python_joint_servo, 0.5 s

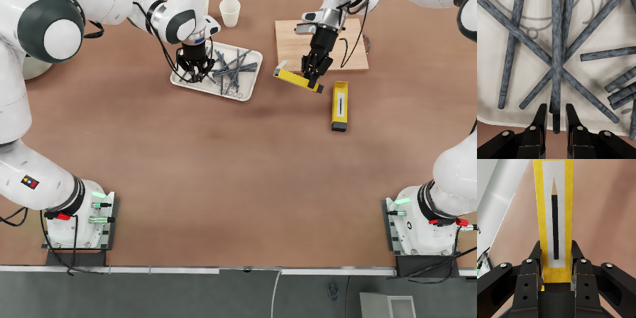R joints -5 49 34 -92 17 91 -86, 387 -187 114, -82 30 -48, 57 44 -70, 30. L joints -29 32 -7 -113 -1 135 -26, 460 191 37, -18 3 -98, -15 -99 0, 22. Camera -222 21 1028, 35 2 -94, 2 -100 -1
right.servo_j([-0.089, 0.861, 0.588, -1.612, 0.299, 1.582, -1.494])
right.gripper.move(0.030)
left.servo_j([-0.508, 0.561, -0.120, -1.964, -0.011, 2.358, -0.456])
left.gripper.move(0.022)

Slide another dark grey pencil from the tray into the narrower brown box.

right.gripper.move(0.000)
left.servo_j([-0.507, 0.552, -0.120, -1.971, -0.011, 2.356, -0.456])
